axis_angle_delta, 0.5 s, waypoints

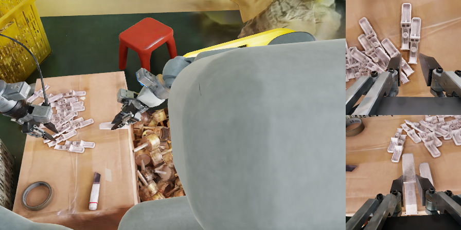R 531 204 52, -6 75 -65, 100 3 -5, 21. L 506 390 67, 2 -35 -94, -98 19 -9, 27. Camera -83 93 845, 62 -9 -78, -15 -99 0

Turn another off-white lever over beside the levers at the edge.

right position: -0.2 0.4 -0.3; rotation: -0.86 -0.45 0.23 6.6; gripper: 0.0
left position: -0.2 0.4 -0.8; rotation: 0.70 0.42 -0.57 8.8; gripper: 2.7
